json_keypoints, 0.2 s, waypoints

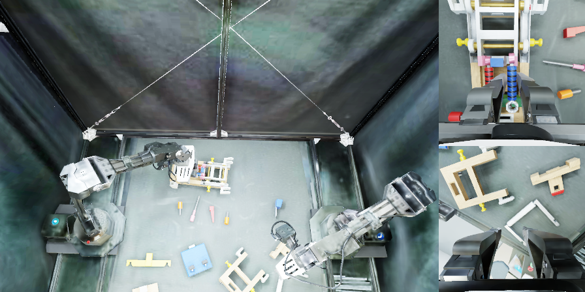R -149 -223 183, -11 17 -98, 46 -87 -20, 28. L 219 94 82, -3 -26 -97, -100 10 1, 13. Camera -215 28 1236, 44 -2 -90, 1 -100 3
{"right": {"points": [-135.9, -243.1, 300.8, -159.8, -201.7, 188.2, -137.6, -243.6, 178.4]}, "left": {"points": [222.7, 124.5, 198.1, 202.1, 95.2, 82.4, 235.1, 91.9, 82.1]}}

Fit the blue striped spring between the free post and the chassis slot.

{"right": {"points": [-135.8, -243.0, 301.1, -159.9, -201.4, 188.4, -137.6, -243.5, 178.6]}, "left": {"points": [224.5, 127.9, 200.5, 210.4, 96.2, 85.1, 230.5, 94.2, 85.0]}}
